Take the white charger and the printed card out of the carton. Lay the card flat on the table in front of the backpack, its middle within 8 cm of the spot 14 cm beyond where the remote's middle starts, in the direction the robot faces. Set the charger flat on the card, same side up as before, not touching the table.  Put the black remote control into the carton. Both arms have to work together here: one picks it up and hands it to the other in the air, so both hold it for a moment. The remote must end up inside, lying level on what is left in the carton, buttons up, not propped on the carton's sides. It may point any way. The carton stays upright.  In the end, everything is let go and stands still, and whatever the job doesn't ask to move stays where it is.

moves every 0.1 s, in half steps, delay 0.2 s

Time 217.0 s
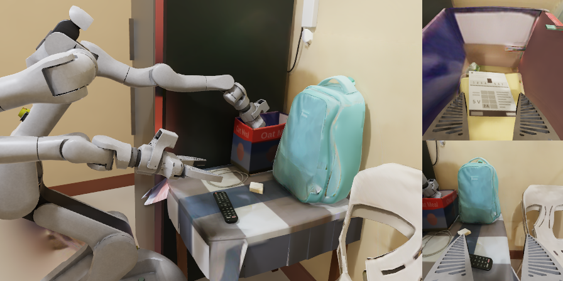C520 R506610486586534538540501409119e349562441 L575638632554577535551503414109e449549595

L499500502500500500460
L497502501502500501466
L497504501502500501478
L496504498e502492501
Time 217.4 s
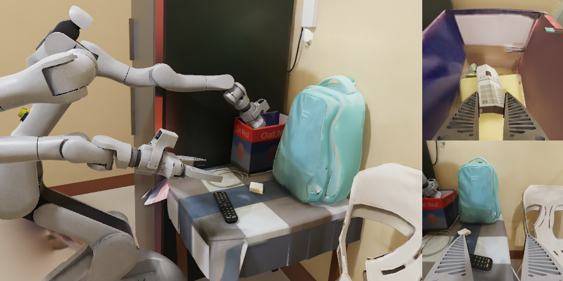C520 R506610486586534538540501409119e349562441 L576637633554576535551503414045e449549595

L496504498e502490501
L495502513
L497500507
L498500506
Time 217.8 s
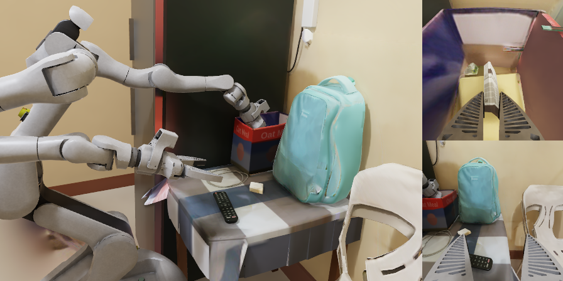C520 R506610486586534538540501409119e349562441 L576637632554577535551503414032e449548595

L498500506
L498500504
hold
hold
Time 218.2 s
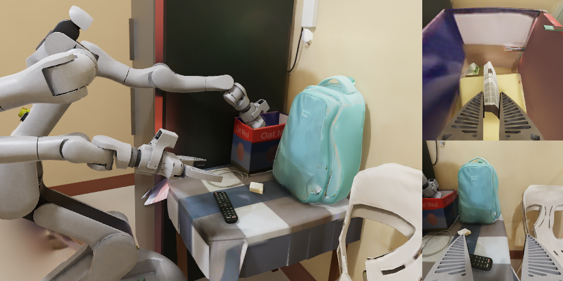C520 R506610486586534538540501409119e349562441 L575637632554577535551503414032e449548595

hold
hold
L501496503e502490501
L504486502503500499500e503496499
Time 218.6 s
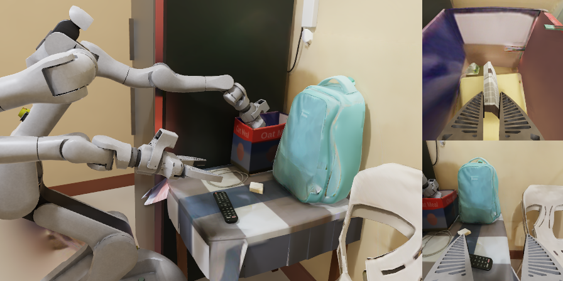C520 R506610486586534538540501409119e349562441 L575638632554577535551503414032e449548595

L508470506505498498500e500510496
L512456503510498498500e499516491
L517442490512500496500e499522487
L518430488513502495500e496530490
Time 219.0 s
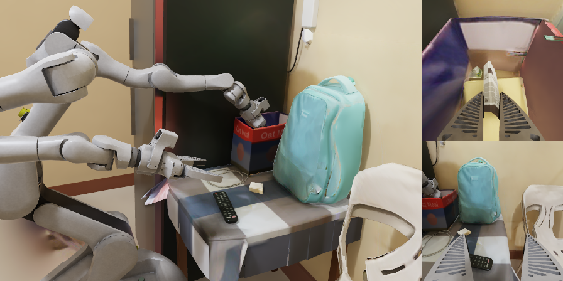C520 R506610486586534538540501409119e349562441 L576633634554575539553506415032e449549595

L513424484513502495500e494534489
L508416482516500494500e493536486
L500408478516500492500e491540485
L494406474516502492500e488542486
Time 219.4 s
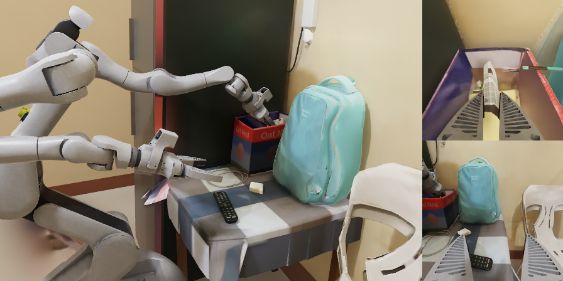C520 R506610486586534538540501409119e349562441 L578620633556570545553512416032e448553593

L485406474516502492500e489538485
L479406472515500489500e489536485
L475410472515500489500e489534485
L471418475515500491500e489530485
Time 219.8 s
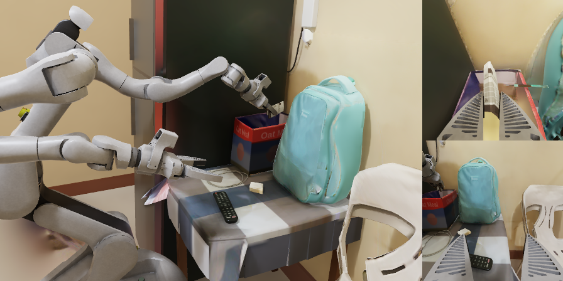C520 R506610486586534538540501409119e349562441 L576598630560558555555520419032e446562590

L473428476512500492500e491524485
L476440479509502493500e492520488
L479456483507502494500e492516492
L487474490e495510496
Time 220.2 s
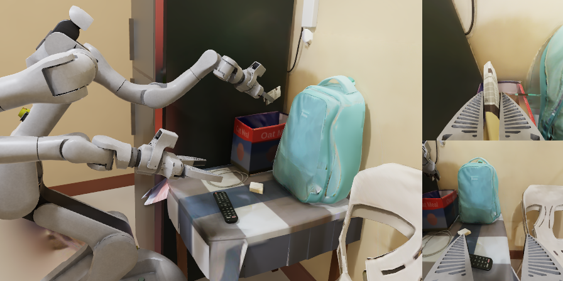C520 R506610486586534538540501409119e349562441 L571583626562549561557524421032e444567588

L496492494e499502497
L500498496
hold
hold
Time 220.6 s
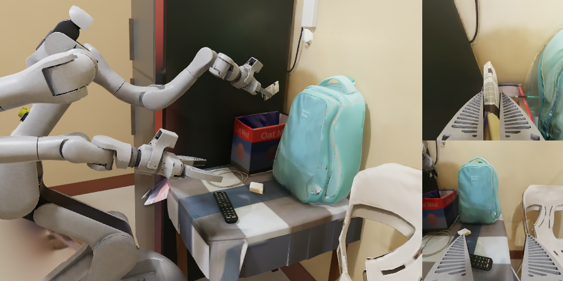C520 R506610486586534538540501409119e349562441 L568577624564546562557525422032e443569587

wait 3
L497504497e496506498
L491516490501504498500e485524500
L481532477500508496500e468546500
L471548466500510496500e452562500
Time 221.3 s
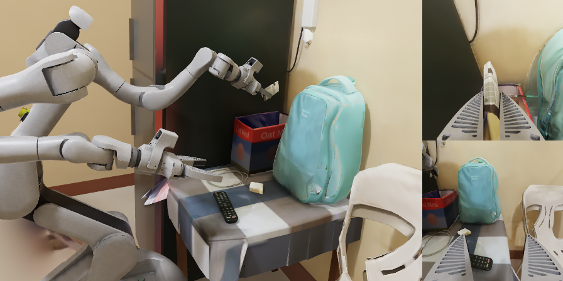C520 R506610486586534538540501409119e349562441 L568577623565546561556525421032e442571587

L459558453498514495500e437574500
L449564436495518496500e423580498
L437566422495522496500e412580494
L429560410495524496500e402576490
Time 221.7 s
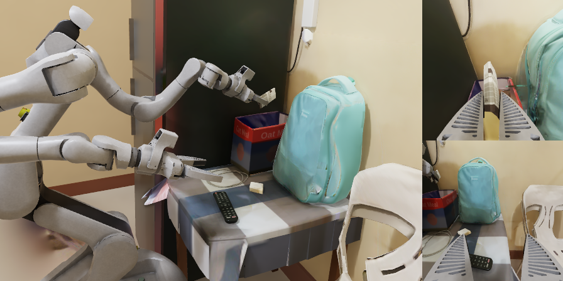C520 R506610486586534538540501409119e349562441 L562585615572543554550521416032e432583586

L421554409495522496500e401568489
L423544410495522496500e407556490
L430534417496520498500e418542490
L444524438496514498500e438528492
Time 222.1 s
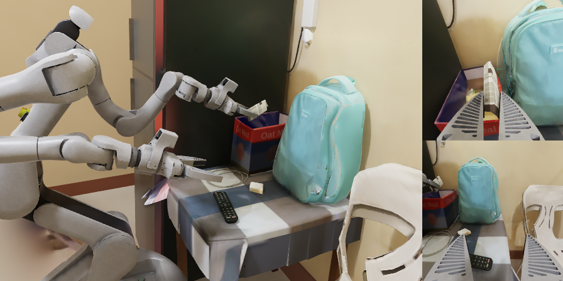C520 R506610486586534538540501409119e349562441 L548594596582542539536516408032e415596585

L464514461498508499500e461516495
L485508483e484506498
L498502495
hold
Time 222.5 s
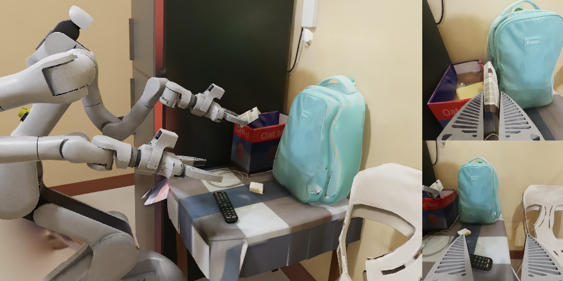C520 R506610486586534538540501409119e349562441 L539598585585542531528514405032e403602583

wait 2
L506508490499502502500e503500499
L521532465496506505500e512496496
L538564429491514511500e524492495
L548592399489520517500e535488493
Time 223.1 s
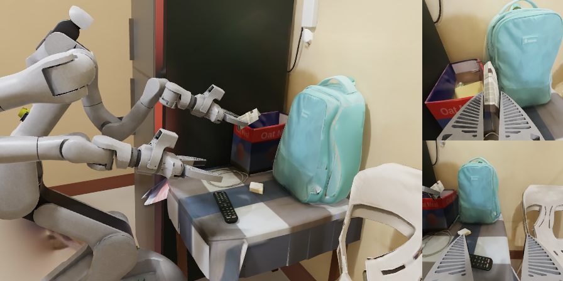C520 R506610486586534538540501409119e349562441 L540600583585543530527514405032e404602583

L552612381487522521500e544484492
L545626371488522523500e550480490
L533632373487522525500e551478491
L518634382489520526500e551476491
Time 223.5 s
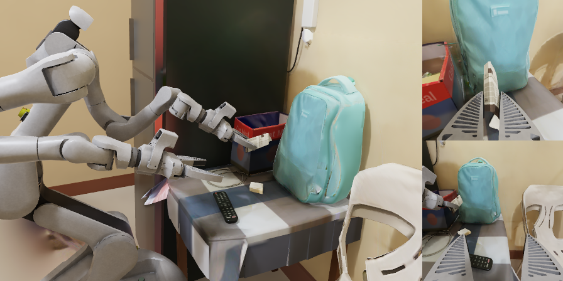C520 R506610486586534538540501409119e349562441 L548621560582556514511509401032e411599581

L505630400492516525500e548474489
L496616420493512523500e543476490
L491596442496508520500e537478489
L492570462498506514500e529482493
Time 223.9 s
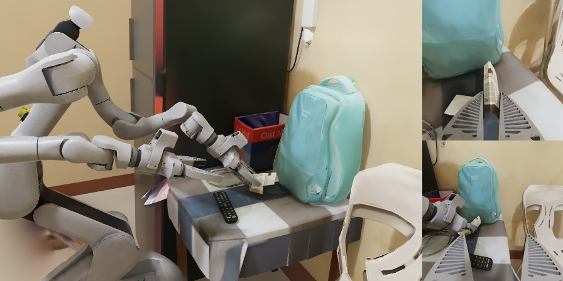C520 R506610486586534538540501409119e349562441 L550647538572569500497503400032e419595580

L496540479499502508500e517488496
L501514492e507494499
L505500498
L504498500
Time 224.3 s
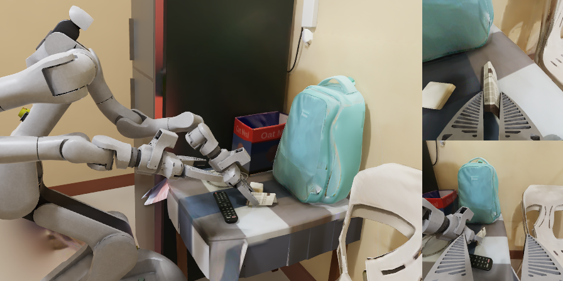C520 R506610486586534538540501409119e349562441 L548663529564577495492500400032e425592578

hold
hold
hold
L500498500498500499540
L500500500498500499540
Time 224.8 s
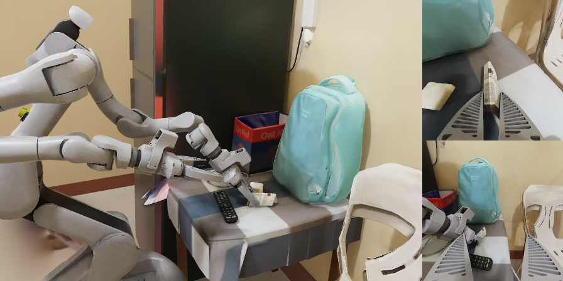C520 R506610486586534538540501409119e349562441 L548663529564577495492500400032e425592578

L500500500500500500540
L498500499500500500540
L498502499500500500531
L499502502500500500513
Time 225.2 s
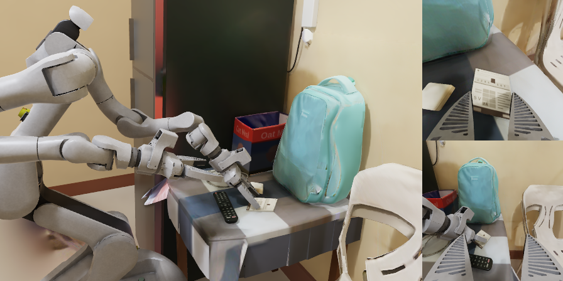C520 R506610486586534538540501409119e349562441 L548662529564577495492500400091e425592578

hold
hold
hold
hold
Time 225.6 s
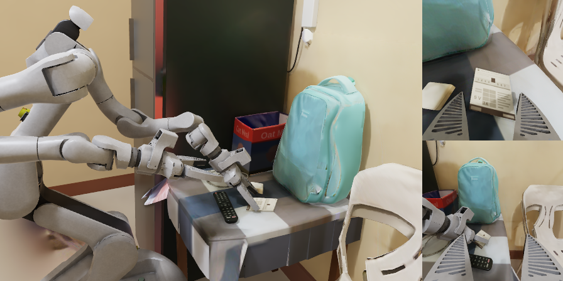C520 R506610486586534538540501409119e349562441 L548663529564577495492500400112e425592578

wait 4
L503478508501506498500e498500506
L508438534500514496500e491502518
L498416566501516498500e485504526
L487438564502510501500e487504521
L489476528e492502510
L493498506
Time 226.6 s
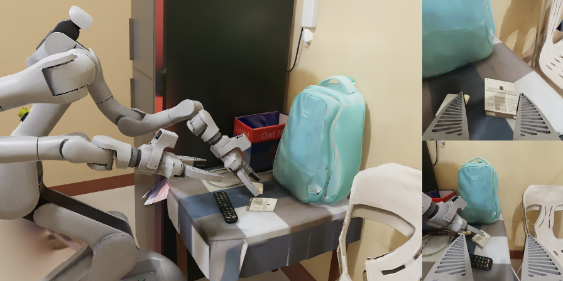C520 R506610486586534538540501409119e349562441 L549650538565575489484500401112e423592581

L495502502
L497502503
L497504503
L497504503
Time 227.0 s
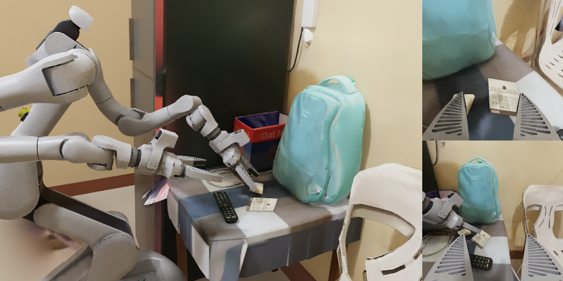C520 R506610486586534538540501409119e349562441 L548648540565575489483500401112e422592582

L498502504
L499502502
L501502503e500500500
L504502506498500499500e497500501
L510500513e497502503
L517500518497500497500e495504502
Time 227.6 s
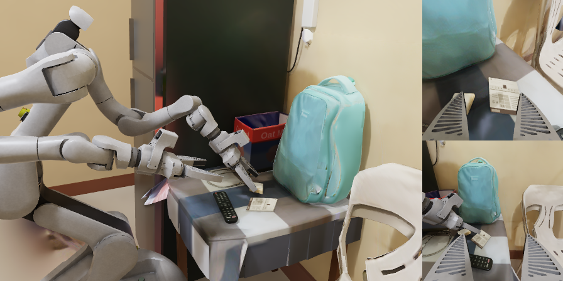C520 R506610486586534538540501409119e349562441 L548649540565576489483500401112e422593583

L519498521496502494500e492504503
L519500523496504494500e490506504
L516502528498504495500e490506502
L514502530498506495500e490506502
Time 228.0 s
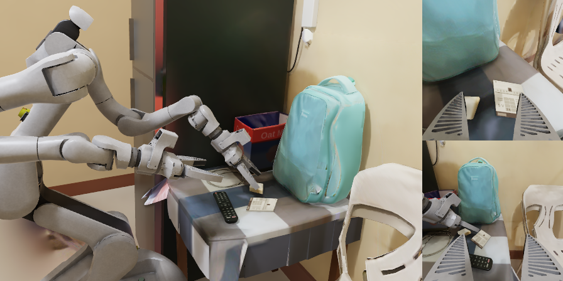C520 R506610486586534538540501409119e349562441 L551649545566574487482499402112e421593583

L509504530497508497500e488506504
L504506532499508497500e490506504
L499508530501508498500e488506504
L492510529502510501500e488506504
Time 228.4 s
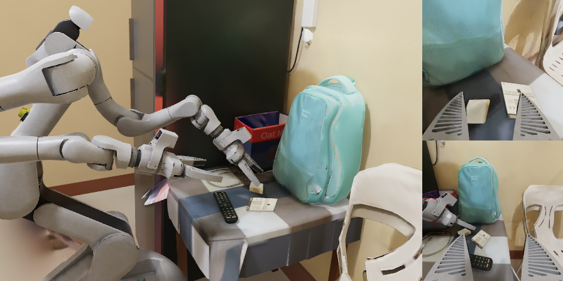C520 R506610486586534538540501409119e349562441 L554649552568572483478498403112e419594584

L486512529501510503500e490506504
L484512524501510503500e488506504
L481514520503510503500e488506502
L482514517503508503500e491504501
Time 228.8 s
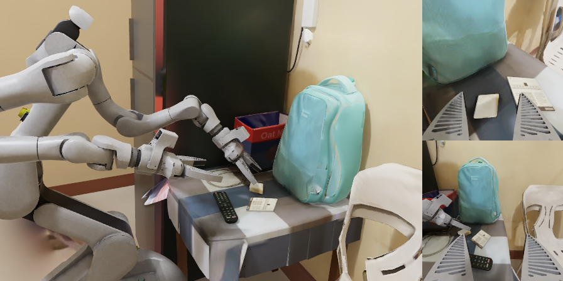C520 R506610486586534538540501409119e349562441 L551651559566573480471499404112e417595585

L487510510501506503500e493504501
L491506505e495502502
L497502501e496502500
hold
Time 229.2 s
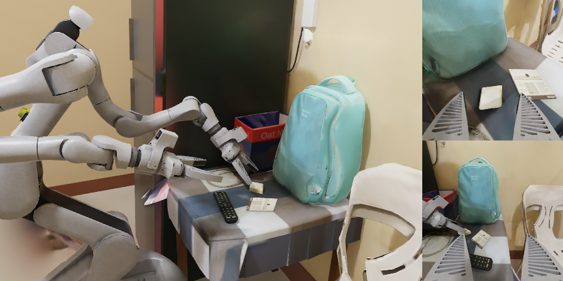C520 R506610486586534538540501409119e349562441 L548653562563575478467500406112e416596585

hold
hold
hold
hold
hold
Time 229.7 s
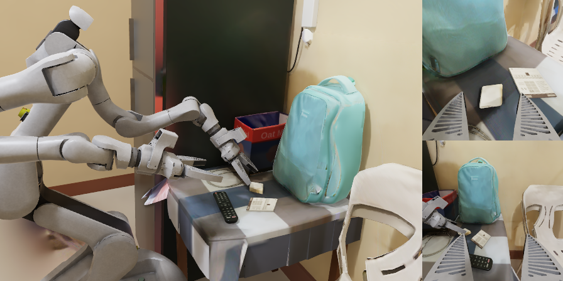C520 R506610486586534538540501409119e349562441 L548654562563575478467500406112e416596585

hold
L510520496e506496502
L528556490e516488504
L530564491e522486505
L515534500e514490504
L506506500
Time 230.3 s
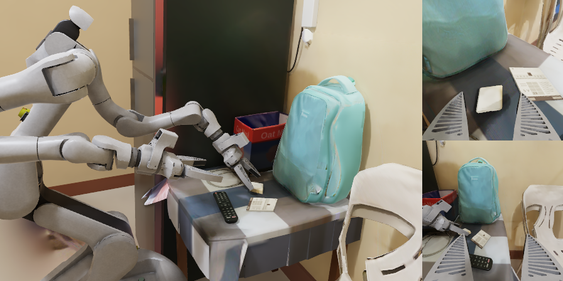C520 R506610486586534538540501409119e349562441 L551661561563574477466500406112e417595585

hold
hold
hold
L501500498500500500460
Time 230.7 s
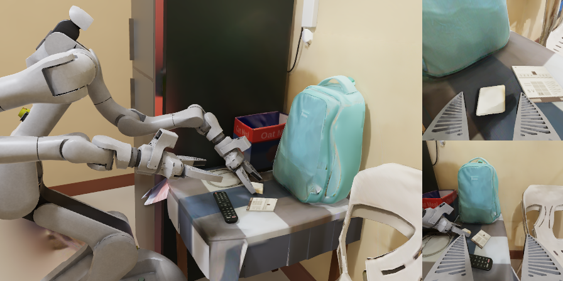C520 R506610486586534538540501409119e349562441 L553663561563574478467500406112e418594586

L500500500500500500460
L500500500500500500460
L500500500500500500460
L501500498500500500460
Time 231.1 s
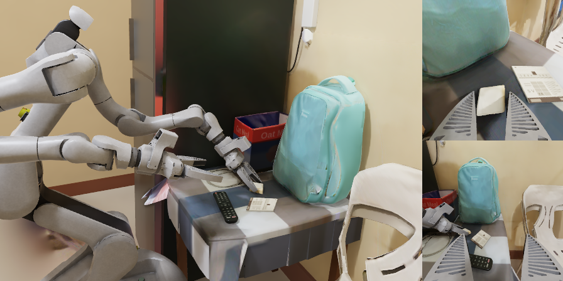C520 R506610486586534538540501409119e349562441 L553663561563574478467500406062e418594586

L500500500500500500460
L500500500500500500460
L500500500500500500460
hold
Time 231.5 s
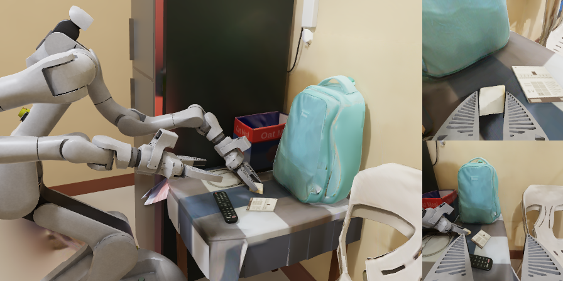C520 R506610486586534538540501409119e349562441 L553663561563574478466500406054e419594586

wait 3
L504492491e504498500
L516470468499496497490e514492497
L523444440497494497490e524486495
L515432422e531482493
L502436416e532480491
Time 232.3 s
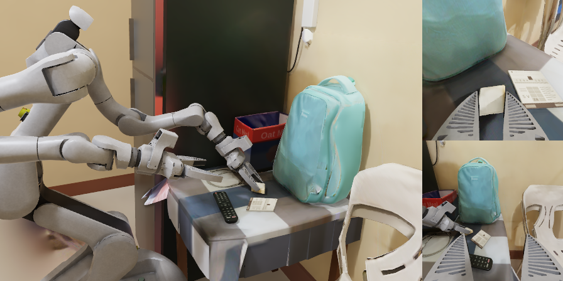C520 R506610486586534538540501409119e349562441 L554661557564574478467500405054e420593586

L490450429504500502490e527482492
L490468457505502504490e520486493
L495484485e512492498
L501494498
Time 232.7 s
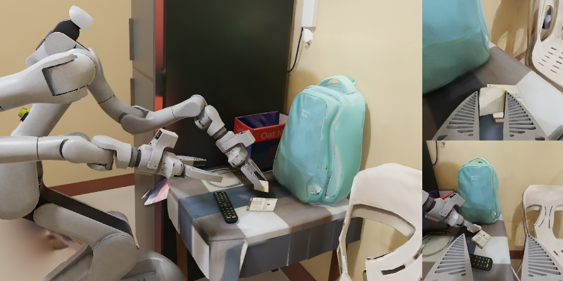C520 R506610486586534538540501409119e349562441 L554650540564574478469499405054e425590584

hold
hold
hold
hold
